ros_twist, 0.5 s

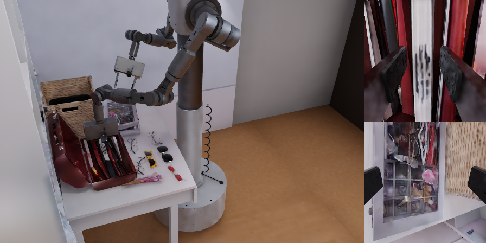R 352 -201 206, 40 35 -85, 91 -5 41, 94. L 524 184 75, 0 0 -100, 99 10 0, 35. Base. Camera 553 1779 1303, -23 -79 -56, -96 27 0

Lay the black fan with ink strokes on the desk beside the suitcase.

right_twist: {linear: {x: 0.000, y: 0.000, z: 0.000}, angular: {x: 0.00, y: 0.00, z: 0.00}}
right_gripper: {position: 0.094}
left_twist: {linear: {x: 0.000, y: -0.003, z: -0.016}, angular: {x: 0.00, y: 0.00, z: 0.00}}
left_gripper: {position: 0.034}
cmd_vel: {linear: {x: 0.000, y: 0.000}, angular: {z: 0.000}}
